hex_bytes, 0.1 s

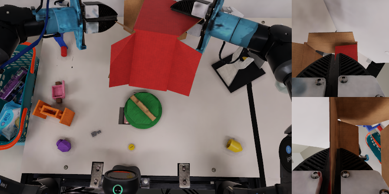R 71 439 353, -85 16 49, -15 83 -53, 3. L -98 482 371, 82 40 42, 13 -83 55, 0. Camera 700, -1 96 27, 100 1 0

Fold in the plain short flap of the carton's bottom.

800800800800800800FFF8B07DA835800800800FFF
